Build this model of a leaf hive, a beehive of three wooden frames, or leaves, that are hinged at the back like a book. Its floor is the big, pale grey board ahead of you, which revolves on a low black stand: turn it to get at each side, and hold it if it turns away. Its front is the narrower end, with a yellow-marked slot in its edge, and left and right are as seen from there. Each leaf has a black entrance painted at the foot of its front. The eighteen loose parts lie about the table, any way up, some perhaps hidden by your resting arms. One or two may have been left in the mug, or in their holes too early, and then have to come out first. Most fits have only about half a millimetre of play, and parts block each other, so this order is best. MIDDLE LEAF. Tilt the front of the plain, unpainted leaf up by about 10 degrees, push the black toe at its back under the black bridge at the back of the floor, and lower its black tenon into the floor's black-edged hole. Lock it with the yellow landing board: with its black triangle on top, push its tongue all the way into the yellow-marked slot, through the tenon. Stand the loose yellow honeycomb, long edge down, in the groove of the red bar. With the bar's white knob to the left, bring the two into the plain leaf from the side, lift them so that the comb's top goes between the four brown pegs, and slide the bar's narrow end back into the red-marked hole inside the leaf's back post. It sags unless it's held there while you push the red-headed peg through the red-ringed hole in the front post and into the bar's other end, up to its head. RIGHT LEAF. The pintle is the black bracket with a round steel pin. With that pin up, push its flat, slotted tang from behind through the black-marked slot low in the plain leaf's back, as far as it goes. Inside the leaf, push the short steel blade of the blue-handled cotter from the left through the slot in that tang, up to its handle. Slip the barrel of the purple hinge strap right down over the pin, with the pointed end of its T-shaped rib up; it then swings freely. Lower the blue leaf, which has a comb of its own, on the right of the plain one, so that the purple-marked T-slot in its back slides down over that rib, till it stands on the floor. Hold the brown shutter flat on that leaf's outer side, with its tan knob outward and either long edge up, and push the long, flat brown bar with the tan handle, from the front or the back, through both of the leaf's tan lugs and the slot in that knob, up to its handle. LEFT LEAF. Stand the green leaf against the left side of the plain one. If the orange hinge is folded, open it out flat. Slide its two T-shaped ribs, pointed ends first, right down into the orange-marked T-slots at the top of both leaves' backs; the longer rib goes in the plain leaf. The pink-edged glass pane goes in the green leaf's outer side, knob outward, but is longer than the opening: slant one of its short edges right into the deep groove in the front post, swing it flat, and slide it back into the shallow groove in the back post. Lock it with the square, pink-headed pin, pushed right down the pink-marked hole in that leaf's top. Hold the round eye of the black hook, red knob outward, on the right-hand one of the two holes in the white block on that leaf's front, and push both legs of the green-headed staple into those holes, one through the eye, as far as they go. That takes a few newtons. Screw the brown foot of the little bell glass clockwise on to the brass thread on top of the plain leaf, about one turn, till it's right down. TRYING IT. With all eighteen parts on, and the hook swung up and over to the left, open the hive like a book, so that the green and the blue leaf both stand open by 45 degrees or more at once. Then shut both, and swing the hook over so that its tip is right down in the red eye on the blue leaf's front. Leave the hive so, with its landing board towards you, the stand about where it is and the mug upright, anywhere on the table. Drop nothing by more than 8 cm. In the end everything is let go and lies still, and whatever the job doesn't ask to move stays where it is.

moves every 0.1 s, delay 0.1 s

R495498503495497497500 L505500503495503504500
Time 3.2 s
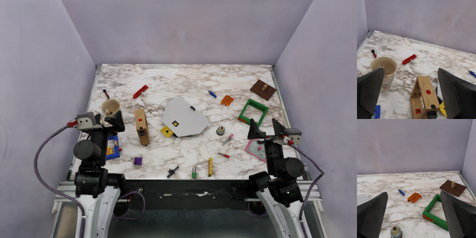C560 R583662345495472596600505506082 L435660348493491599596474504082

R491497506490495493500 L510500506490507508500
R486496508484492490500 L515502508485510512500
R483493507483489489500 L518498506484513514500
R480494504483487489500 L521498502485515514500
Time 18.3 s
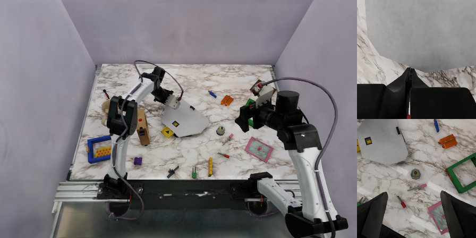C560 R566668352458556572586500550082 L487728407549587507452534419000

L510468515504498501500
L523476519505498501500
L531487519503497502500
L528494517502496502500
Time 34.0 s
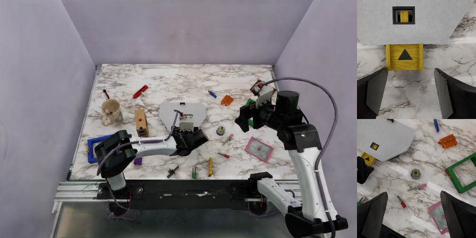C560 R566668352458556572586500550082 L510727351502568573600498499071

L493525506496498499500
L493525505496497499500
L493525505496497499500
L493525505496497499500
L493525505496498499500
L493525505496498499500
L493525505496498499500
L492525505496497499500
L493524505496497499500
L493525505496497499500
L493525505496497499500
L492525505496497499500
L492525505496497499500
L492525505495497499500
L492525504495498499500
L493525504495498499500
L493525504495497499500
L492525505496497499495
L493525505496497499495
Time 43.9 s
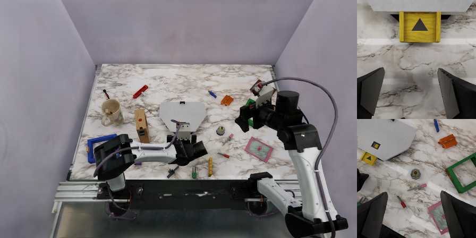C560 R566668352458556572586500550082 L505731343497568573600501504081

L514504514496502498500
L515504514497502497500
L516504513497502498500
L515504511497503497500
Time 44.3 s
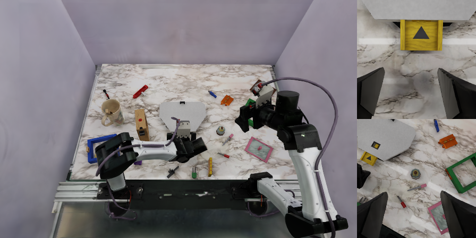C560 R566668352458556572586500550082 L505731346496569573600501504081

L515504508497503497500
L514503506497503497500
L514503505497502497500
L513503504497502498500
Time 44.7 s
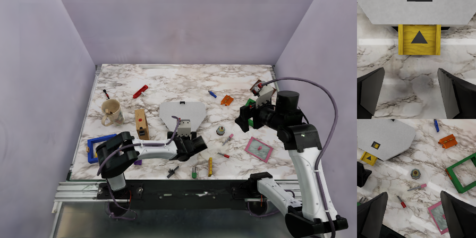C560 R566668352458556572586500550082 L506731347496569573600501504081

L513503504497502497500
L511503504497502498500
L507502503498501498500
L504501501
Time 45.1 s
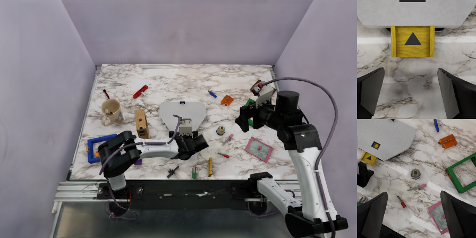C560 R566668352458556572586500550082 L508732348498571571600500503081

L502500500
hold
hold
hold
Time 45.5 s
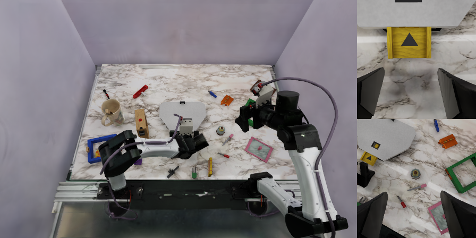C560 R566668352458556572586500550082 L509732348499571570600499502081

L500500503500500500494
L499501506501500500494
L499501507
L499501508
L499502508
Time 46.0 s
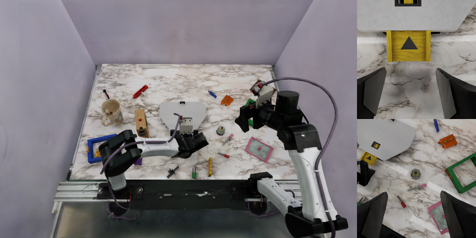C560 R566668352458556572586500550082 L509732350499571571600499502076

L499502507
L499502508500499501500
L500501509
L501501508
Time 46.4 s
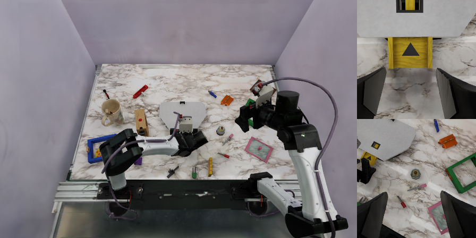C560 R566668352458556572586500550082 L509733352498570571600499503076

L499501508
L499502508
L499501508
L500501509
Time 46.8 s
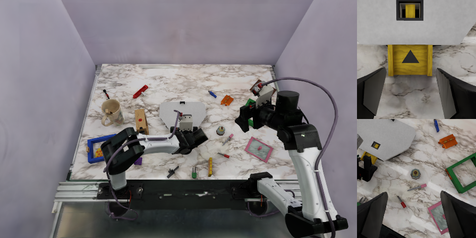C560 R566668352458556572586500550082 L508733354498571571600500503076

L501501509501500500500
L501501508
L501501505
L501500503
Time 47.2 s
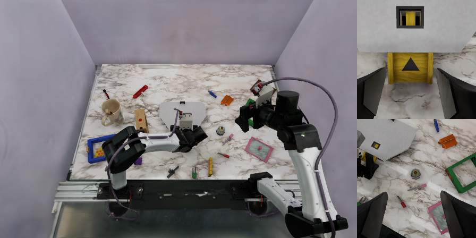C560 R566668352458556572586500550082 L508734356497570571600500503076

L501499502
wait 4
L499500501500500500495
L499500501500500500495
L499500500500500500495
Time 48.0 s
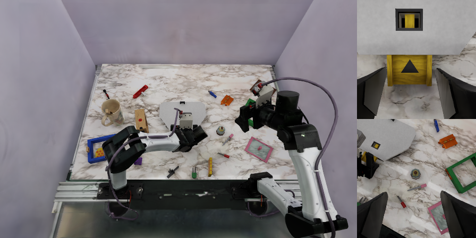C560 R566668352458556572586500550082 L508733357498570571600500503072

L500500500500500500495
L500500499500500500495
L500500499500500500495
L500500499500500500495
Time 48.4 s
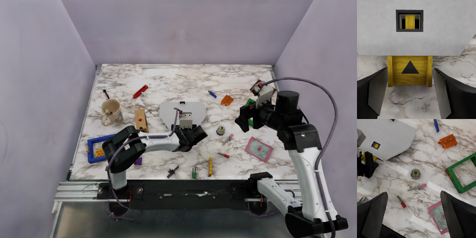C560 R566668352458556572586500550082 L508733357498570571600500503067

L500500499500500500495
L500500499500500500495
L500500499500500500495
L500500499500500500495
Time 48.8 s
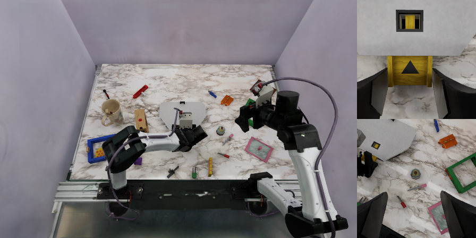C560 R566668352458556572586500550082 L508733357498570571600500503060

L500500499500500500495
L499500500500500500495
L499500500500500500495
L500500500500500500495
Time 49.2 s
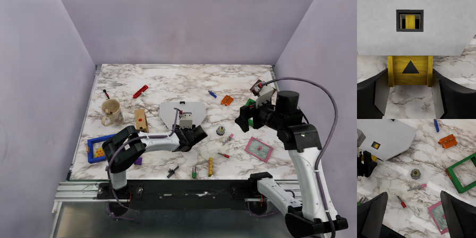C560 R566668352458556572586500550082 L508733357497570571600500503056

L500500500500500500495
L500500500500500500495
L500500500500500500509
hold
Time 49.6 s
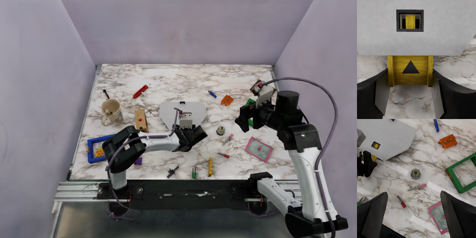C560 R566668352458556572586500550082 L508733357497570571600500503056

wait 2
L500500498
L500500496
L500500494
L499500493
L499500490
L499500487
L499501487
L499501485
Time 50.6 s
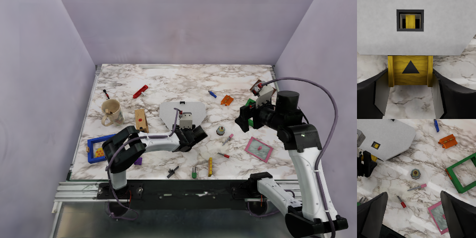C560 R566668352458556572586500550082 L508733357497570572600500504056

L499501482
L499502481
L499502478
L499502476
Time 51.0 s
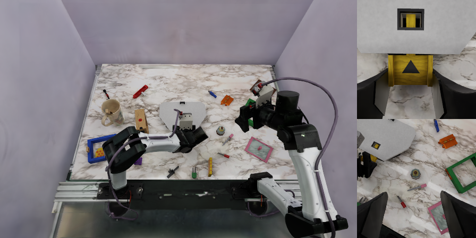C560 R566668352458556572586500550082 L508733356496568573600500505056

L499502476
L498502478
L497502479
L497502478497501499500
